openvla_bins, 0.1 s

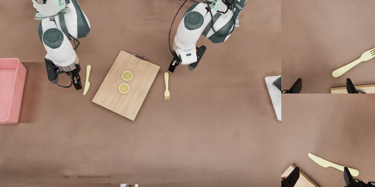R -304 -70 1038, -4 34 94, -30 -90 31, 88. L 179 -148 1069, -1 32 95, -53 80 -28, 88. Camera 1057, 2 -33 -94

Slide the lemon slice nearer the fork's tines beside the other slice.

128 128 128 128 128 128 255 128 128 128 128 128 128 255
